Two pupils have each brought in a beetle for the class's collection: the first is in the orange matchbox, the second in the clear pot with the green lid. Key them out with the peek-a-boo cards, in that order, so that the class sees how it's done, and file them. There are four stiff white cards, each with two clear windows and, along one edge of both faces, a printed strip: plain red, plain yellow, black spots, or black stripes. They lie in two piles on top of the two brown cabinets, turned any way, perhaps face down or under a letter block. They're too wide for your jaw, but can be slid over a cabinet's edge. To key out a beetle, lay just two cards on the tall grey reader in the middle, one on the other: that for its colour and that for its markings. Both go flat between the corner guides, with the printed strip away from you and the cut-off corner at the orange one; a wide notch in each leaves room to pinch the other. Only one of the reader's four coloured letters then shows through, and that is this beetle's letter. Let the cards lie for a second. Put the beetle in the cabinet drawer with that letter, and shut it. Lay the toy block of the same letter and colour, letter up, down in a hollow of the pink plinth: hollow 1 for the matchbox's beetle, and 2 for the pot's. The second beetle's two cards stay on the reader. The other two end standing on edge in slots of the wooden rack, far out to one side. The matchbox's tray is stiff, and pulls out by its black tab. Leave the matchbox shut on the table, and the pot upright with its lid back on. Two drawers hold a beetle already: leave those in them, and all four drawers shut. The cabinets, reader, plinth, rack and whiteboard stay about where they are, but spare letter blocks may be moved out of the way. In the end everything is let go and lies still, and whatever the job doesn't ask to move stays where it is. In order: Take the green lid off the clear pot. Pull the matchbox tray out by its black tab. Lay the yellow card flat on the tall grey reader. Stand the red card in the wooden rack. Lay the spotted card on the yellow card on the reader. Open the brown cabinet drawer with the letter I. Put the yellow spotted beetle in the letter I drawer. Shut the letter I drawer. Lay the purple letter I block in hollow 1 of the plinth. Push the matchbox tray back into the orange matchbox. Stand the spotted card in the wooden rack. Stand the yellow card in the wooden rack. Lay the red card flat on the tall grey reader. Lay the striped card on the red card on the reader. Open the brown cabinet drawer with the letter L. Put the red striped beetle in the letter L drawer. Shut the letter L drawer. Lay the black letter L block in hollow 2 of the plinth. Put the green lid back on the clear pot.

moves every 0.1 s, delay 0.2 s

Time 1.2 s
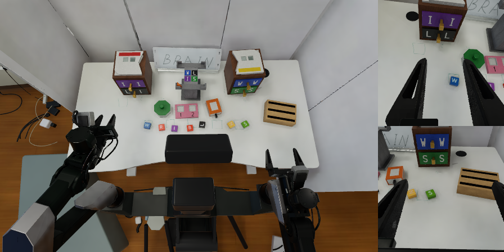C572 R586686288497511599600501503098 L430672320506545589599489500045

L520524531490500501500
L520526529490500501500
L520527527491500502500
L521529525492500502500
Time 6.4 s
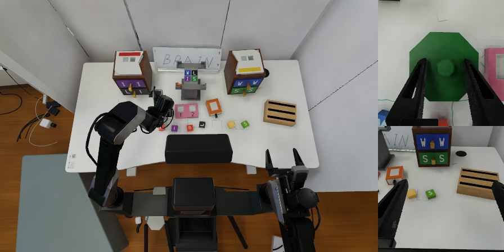C572 R586686288497511599600501503098 L469734354499576564600499503038

L500500500500500500483
L500500500500500500483
L500500500500500500483
L501496500
L502493500
L502491500
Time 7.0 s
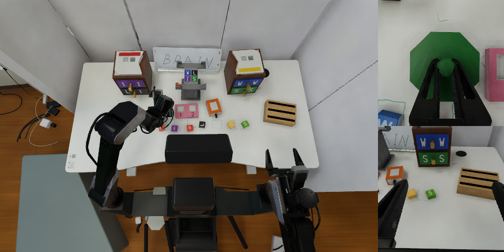C572 R586686288497511599600501503098 L469734354498577564600500503018

L503490501
L499479511502501502490
L495469520503501505490
L496475533504501504490
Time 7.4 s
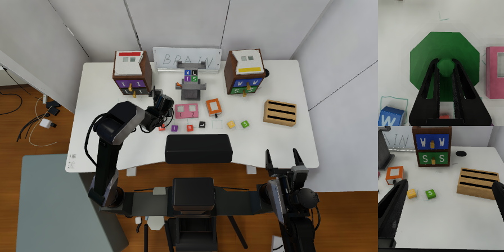C572 R586686288497511599600501503098 L469733354497578563600501502018

L497488540504501503490
L497501540502500504490
L497507524500500503490
L502512523499499498490
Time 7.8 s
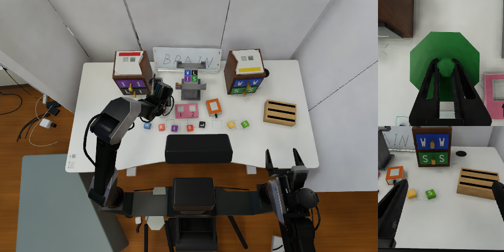C572 R586686288497511599600501503098 L467725368493575566600508501018

L506516527498499494490
L506515532500498493490
L502515522499498496490
L501517512
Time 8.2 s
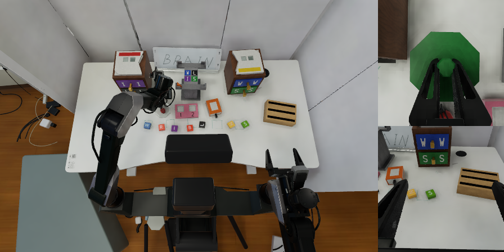C572 R586686288497511599600501503098 L469729378497575566600503501018

L502518506500499498490
L502516505
L501513504
L501510502
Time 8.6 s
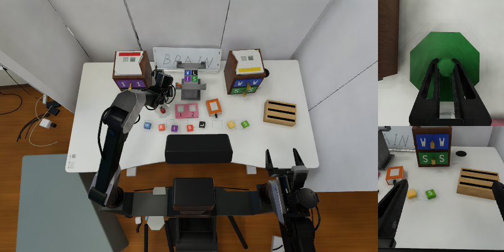C572 R586686288497511599600501503098 L469735380498576565600501502018

L501507502
L500506501
L500506500
L500507500
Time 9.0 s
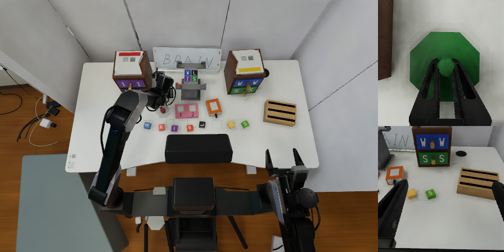C572 R586686288497511599600501503098 L469739381498576565600501502018

L500506501
L500504500
L500502500
L500502499
